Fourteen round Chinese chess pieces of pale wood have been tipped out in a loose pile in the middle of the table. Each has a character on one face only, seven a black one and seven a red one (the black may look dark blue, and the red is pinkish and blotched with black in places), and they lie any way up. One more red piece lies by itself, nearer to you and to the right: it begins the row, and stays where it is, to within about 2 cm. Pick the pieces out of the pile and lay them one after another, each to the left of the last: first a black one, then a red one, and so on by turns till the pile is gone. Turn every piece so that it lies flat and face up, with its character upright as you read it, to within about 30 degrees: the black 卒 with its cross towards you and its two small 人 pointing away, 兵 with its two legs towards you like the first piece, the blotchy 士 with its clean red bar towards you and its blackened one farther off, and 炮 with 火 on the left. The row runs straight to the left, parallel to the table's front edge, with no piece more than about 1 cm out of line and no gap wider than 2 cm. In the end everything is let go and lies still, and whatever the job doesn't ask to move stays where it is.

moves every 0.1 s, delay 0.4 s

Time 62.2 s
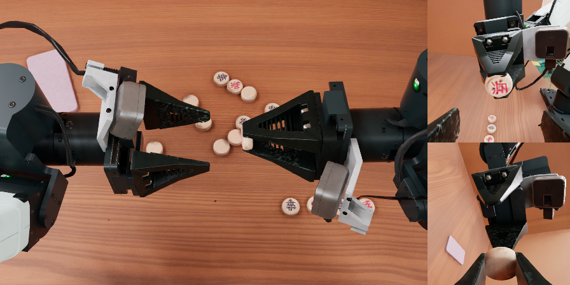C564 R508617306400504500496405530023 L498617307600501499499499400057

R500498502419504499490 L510501507580497501500
R500496502442503500490 L511503508571496501500
R499497502463502500490 L511503508564496501500
R499499502480501500490 L514503509543496501500
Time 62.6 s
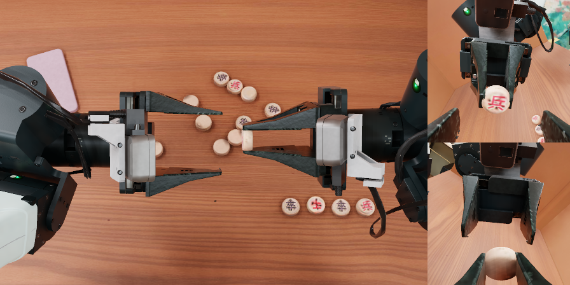C564 R508617306400504500498450587023 L501616305600500497498559420057

R500499502490501500490 L516503509526496500500
R500500502494501500490 L512504510512496500500
R499500502497500500490 L506504510505496500500
L502503509503496500500
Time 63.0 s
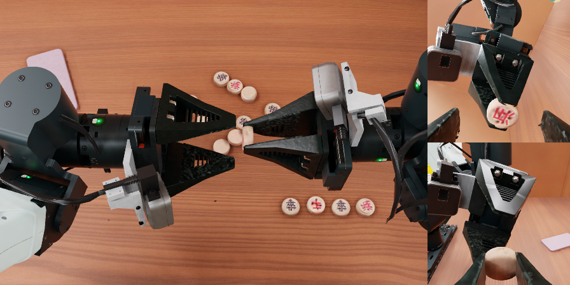C564 R508616306400504500500500600023 L504616305600499497500595469057

L501502508502497500500
L501503507
L501503506
L501502505
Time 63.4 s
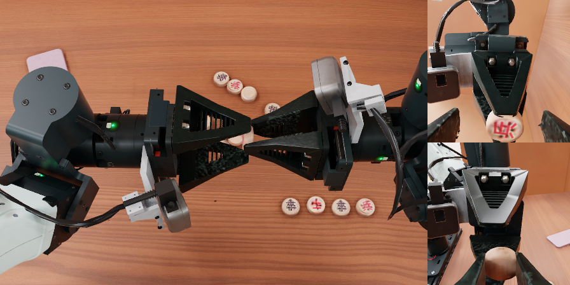C564 R508616306400504500500508600023 L508616305600499497501599490057

L501501503
R500498500
R500498500
R500498500
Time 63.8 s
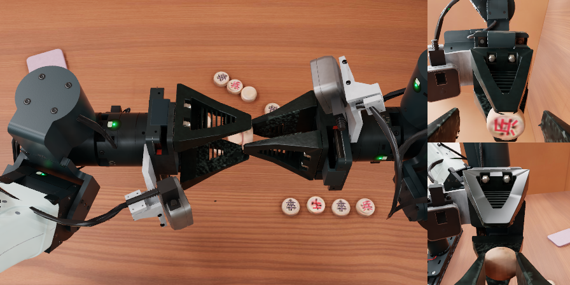C564 R508617306400504500500510600023 L508616306600499499501600491057

R500498500
R500498500
R500498500 L500500500500500500470
R500498500 L500500500500500500470
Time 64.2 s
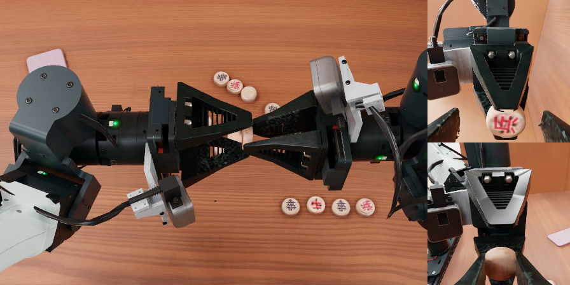C564 R508617306400504500500510600023 L508616307600499500501600492057

R500498500 L500500500500500500460
L500499500500500500471
L499499499500500500477
L499499499500500500477
R500500500500500500535 L499499499500500500477
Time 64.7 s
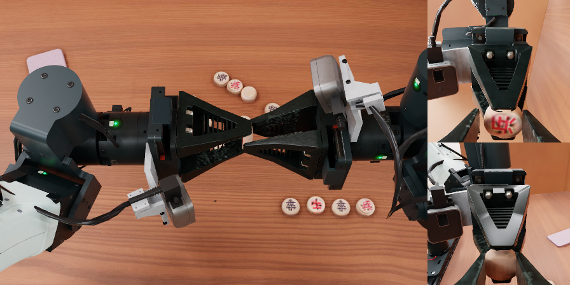C564 R508616307400504500500509600023 L508617307600499500501600491026

R500500500500500500535
R511500500499501500527
R522500500498502499500
R533503502494509497500 L489499499499500500490
R537504502493513495500 L478499499497499501490
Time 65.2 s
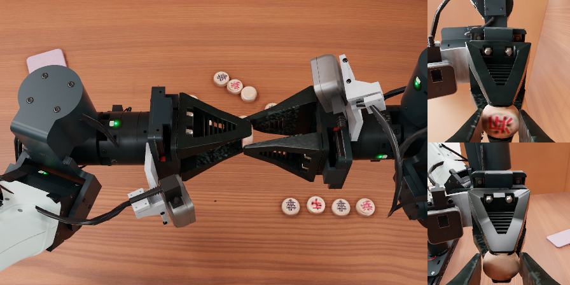C564 R508616307400504500500509600030 L508617307600499500501600491023

R543511508489522490500 L479516499480495505490
R547519514487529485500 L486533497464491508490
R550529522484535475500 L501543497454486513490
R552538527478539468500 L511547501449481517490
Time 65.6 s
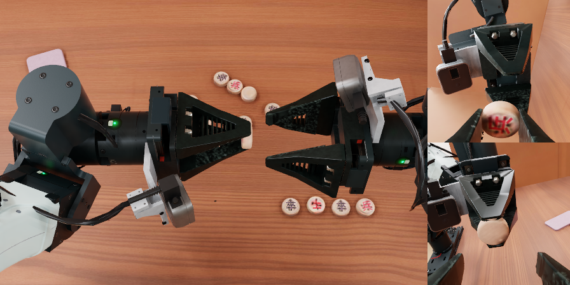C564 R516620307401508507509524597057 L507616307600499501501600491023

R556544529473539461500 L518545505451477523490
R561548529467540457500 L521538512455473527490
R566552528462539454500 L521537517460470533490
R570555527459538452500 L519543519461467538490
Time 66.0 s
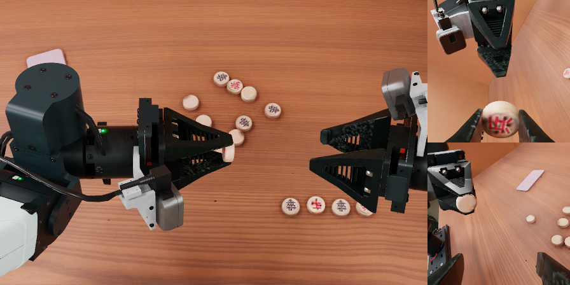C564 R530627308410529531542547578057 L504626306599515507490586450023

R573556524459532451500 L518549519466465544490
R575555522460526451500 L518551519472465548490
R564543517471518460500 L517554519482466550490
R551531513481512469500 L516556519490469551490
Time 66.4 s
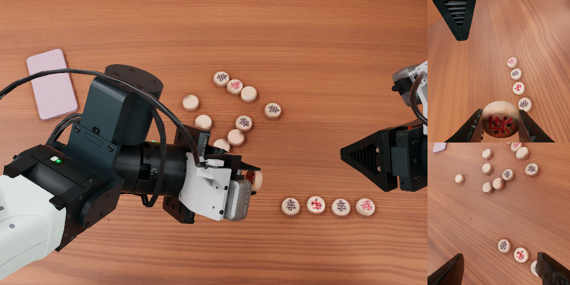C564 R544639314439569539578545543057 L511638303588547508481550416023

R532514507491507481500 L507549517498476539490
R519505505497505488500 L501541517504482526490
R510502502499504493500 L494524513505487514490
R506501502499503496500 L495514508503492508490
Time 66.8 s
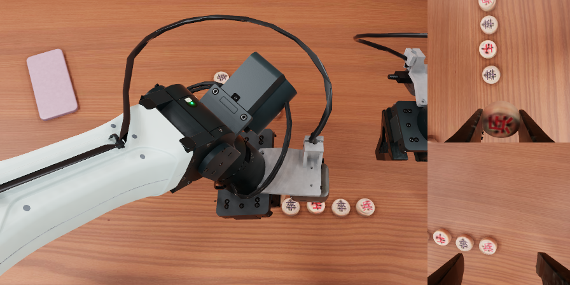C564 R565658320486599505599514505057 L520655304540592501493505400023

R504501502499503497500 L497508504501496504490
R503501502499503497500 L499507502500498503490
R503502501499503498500 L499509500499498503490
R502501500 L499509500
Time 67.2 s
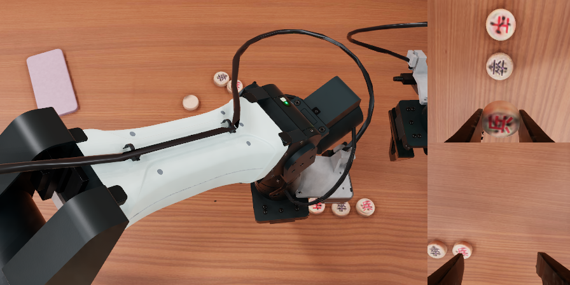C564 R570660321497600500600503502057 L522666307513599507507506400023

L499508499
L500504499
hold
hold
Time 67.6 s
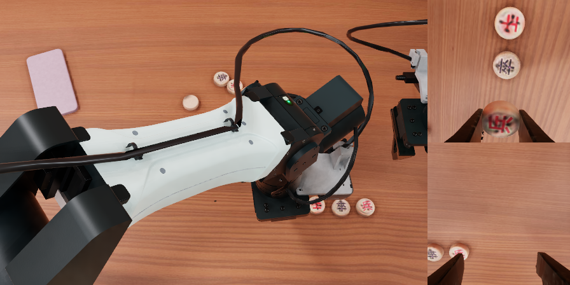C564 R571660321499600499600501499057 L522667308511599508509507401023

hold
hold
hold
L499504503501500501490
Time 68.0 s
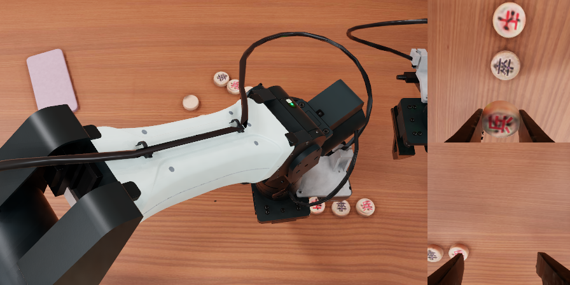C564 R571660321499600499600501498057 L521668308510599508510507401023

L499508506502500502490
L498512505502500503490
L497512504501500503490
L496512502500500503490
L496512502500500503490
L496513501499500504490
L495513500499500504490
L496511500499500503490
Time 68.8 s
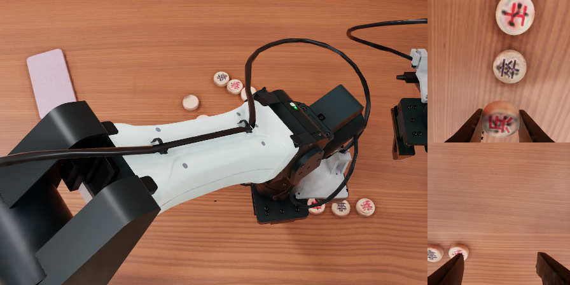C564 R571660321499600499600501498057 L521672309506599508510508401023

L496509500
L498506500
L498504500
L497504500
